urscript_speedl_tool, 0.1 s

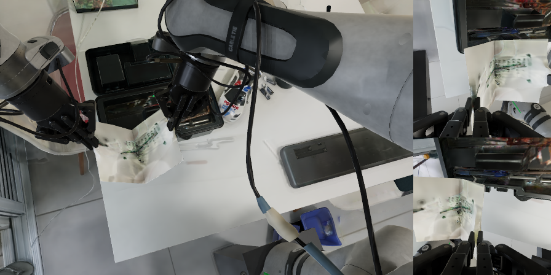R 27 624 233, -24 84 -49, 90 38 22, 8. L -138 620 182, 50 81 -32, 86 -40 32, 8. Camera 861, 15 94 31, 99 -16 0

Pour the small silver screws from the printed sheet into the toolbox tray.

speedl(in_tool([0.077, -0.004, -0.032, 0.15, -0.59, 0.26]), a=5) # right
rq_move(254) # right
speedl(in_tool([0.073, -0.003, -0.037, -0.18, -0.58, -0.24]), a=5) # left
rq_move(254) # left
